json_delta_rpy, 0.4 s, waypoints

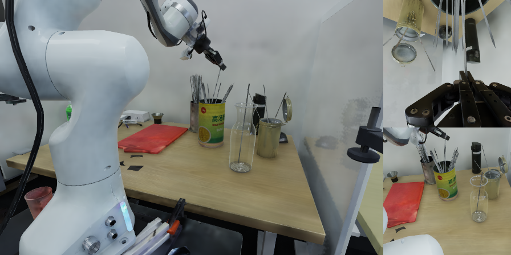R 691 -31 368, 43 -58 -69, 78 62 -3, 5. Camera -218 -335 386, 85 43 -31, 45 -89 0

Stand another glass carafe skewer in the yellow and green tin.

{"arm": {"position": {"x": -9.1, "y": 9.1, "z": -33.7}, "rotation": {"roll": -0.3, "pitch": -0.4, "yaw": 2.0}, "grip": 0.00}}
